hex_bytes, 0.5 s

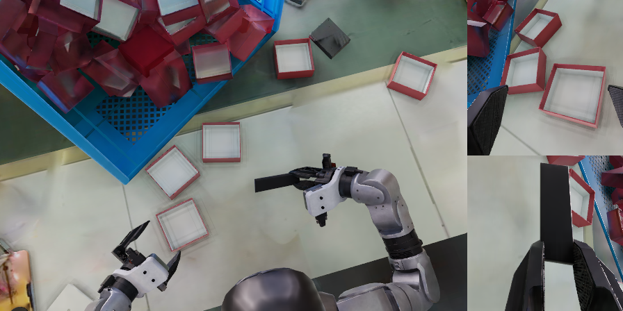R 126 849 189, -77 59 25, -22 -62 76, 18. L -135 830 63, 45 48 76, 65 41 -64, 81. Camera 964, 0 96 27, 100 0 0

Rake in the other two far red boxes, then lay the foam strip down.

5478D86006F2548840FFF7F27CD7D18527D976C000
